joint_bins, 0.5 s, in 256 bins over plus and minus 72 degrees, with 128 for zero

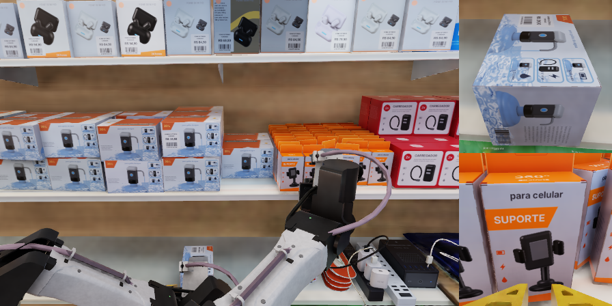R joints -40 56 64 -9 -34 -2, 305 -365 332, 100 -10 -1, -10 -100 1, 12. L joints -71 100 61 -8 -68 -45, 274 -83 75, 96 7 -26, 7 -100 -1, 93. Camera -321 -173 577, 96 1 -26, 1 -100 0

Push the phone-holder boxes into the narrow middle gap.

128 128 128 128 129 128 32 128 128 128 128 128 128 255
